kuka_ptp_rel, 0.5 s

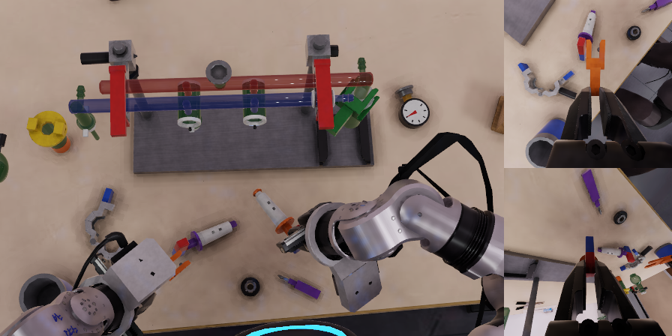R joints -70 -55 47 -16 -29 -57 66, 238 -39 93, 19 35 -92, -51 83 21, 11. L joints -18 86 7 -49 -91 76 1, 183 153 86, 28 -31 -91, -80 -60 -4, 11. Camera 82 29 927, 28 -2 -96, -6 -100 0

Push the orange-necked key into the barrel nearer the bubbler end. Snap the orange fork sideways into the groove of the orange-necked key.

R: PTP_REL {A1 16.52, A2 2.57, A3 -13.88, A4 -4.71, A5 -4.04, A6 15.41, A7 -15.80}
R: GRIP(0.0)
L: PTP_REL {A1 24.18, A2 -13.83, A3 16.50, A4 6.21, A5 46.10, A6 -34.56, A7 -23.69}
L: GRIP(0.0)
